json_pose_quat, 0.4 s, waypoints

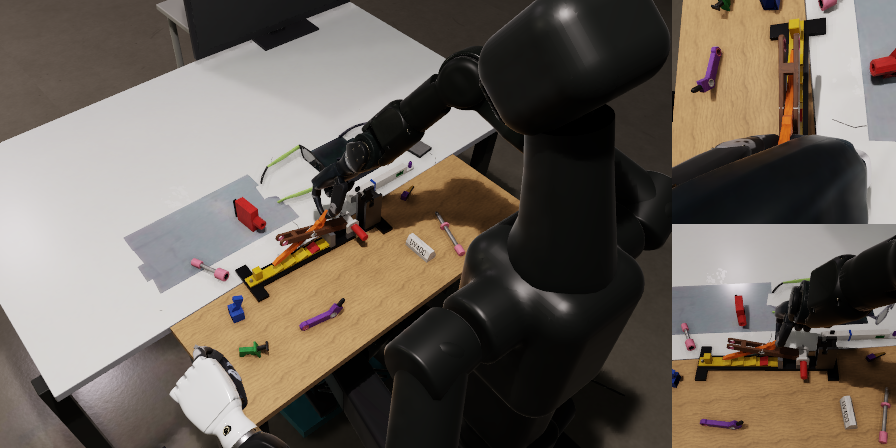R 480 44 90, -20 49 -85, 98 2 -22, 9, tips -30 92 168, -32 128 174, -33 99 117, -52 101 114, -69 103 109. L 277 396 163, 78 -40 -49, 63 45 64, 15, tips -7 92 172, -7 131 183, 6 98 122, 25 101 123, 44 103 122. Camera -267 552 1054, 55 -39 -74, -58 -81 0
{"right": {"position": [0.480, 0.044, 0.090], "rotation": [0.257, -0.691, -0.668, -0.104], "gripper": 0.009, "thumb": [-0.030, 0.092, 0.168], "index": [-0.032, 0.128, 0.174], "middle": [-0.033, 0.099, 0.117], "ring": [-0.052, 0.101, 0.114], "little": [-0.069, 0.103, 0.109]}, "left": {"position": [0.277, 0.396, 0.163], "rotation": [0.500, 0.518, 0.689, 0.086], "gripper": 0.015, "thumb": [-0.007, 0.092, 0.172], "index": [-0.007, 0.131, 0.183], "middle": [0.006, 0.098, 0.122], "ring": [0.025, 0.101, 0.123], "little": [0.044, 0.103, 0.122]}}

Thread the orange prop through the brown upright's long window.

{"right": {"position": [0.478, 0.049, 0.084], "rotation": [0.238, -0.680, -0.683, -0.121], "gripper": 0.000}, "left": {"rotation": [0.499, 0.519, 0.688, 0.086], "gripper": 0.000, "index": [-0.007, 0.130, 0.183]}}
